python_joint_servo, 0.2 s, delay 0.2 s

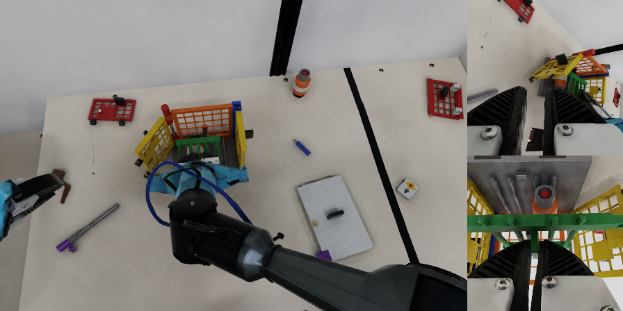R joints 55 109 -79 -51 49 -94, 379 13 115, 70 -2 -72, 2 100 -1, 6. L joints 22 69 -48 -55 56 20, 321 246 200, 64 -46 -61, 18 -69 71, 15. Camera 119 -21 686, 41 -5 -91, -13 -99 0
right.servo_j([0.954, 1.897, -1.370, -0.882, 0.859, -1.648])
right.gripper.move(0.006)
left.servo_j([0.377, 1.201, -0.841, -0.954, 0.972, 0.357])
left.gripper.move(0.015)

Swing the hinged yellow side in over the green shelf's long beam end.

right.servo_j([0.911, 1.943, -1.411, -0.901, 0.815, -1.668])
right.gripper.move(0.000)
left.servo_j([0.262, 1.372, -0.923, -1.007, 0.896, 0.014])
left.gripper.move(0.010)
